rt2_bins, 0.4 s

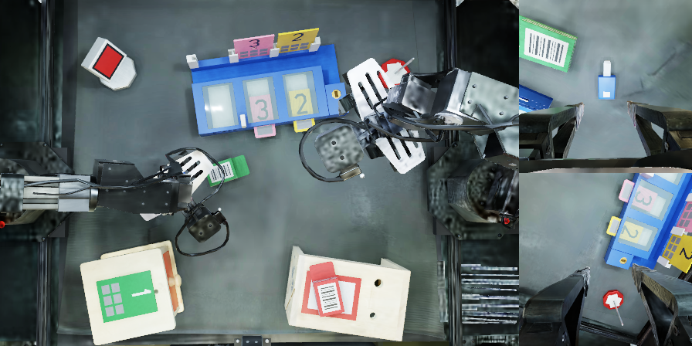R 100 -154 250, 2 24 -97, 86 49 14, 42. L 36 153 67, 15 12 -98, -63 78 0, 47. Camera -1 1 853, 5 -2 -100, 0 -100 2

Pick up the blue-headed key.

0 128 128 128 128 128 128 87 128 128 122 128 128 128 69
